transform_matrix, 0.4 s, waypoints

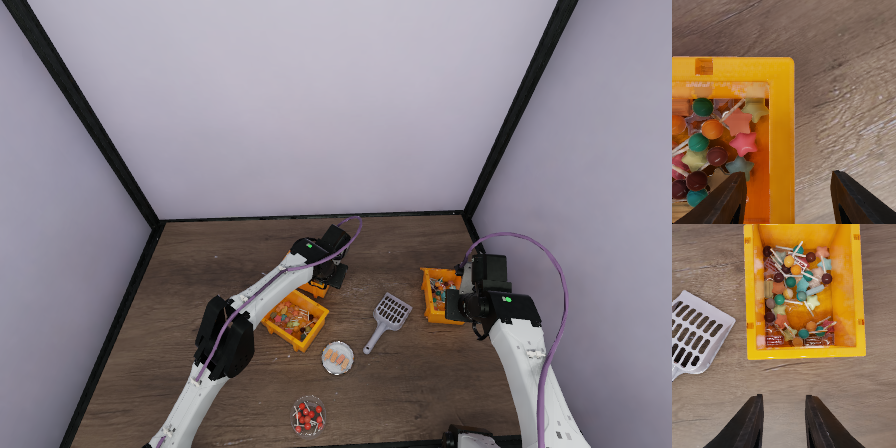R 289 -351 177, 48 -8 -87, -16 -99 0, 21. L 455 -57 67, 37 -20 -91, -45 -89 1, 44. Camera -55 -30 873, 66 -5 -75, -5 -100 1
right matrix: 0.864 -0.156 0.479 0.289 -0.136 -0.988 -0.075 -0.351 0.485 0.000 -0.875 0.177; gripper: 0.021
left matrix: 0.812 -0.454 0.366 0.455 -0.407 -0.891 -0.201 -0.057 0.418 0.014 -0.909 0.067; gripper: 0.044

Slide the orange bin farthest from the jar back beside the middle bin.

right matrix: 0.864 -0.156 0.479 0.289 -0.136 -0.988 -0.076 -0.351 0.485 0.000 -0.875 0.177
left matrix: 0.805 -0.446 0.392 0.461 -0.400 -0.895 -0.198 -0.058 0.439 0.002 -0.899 0.071
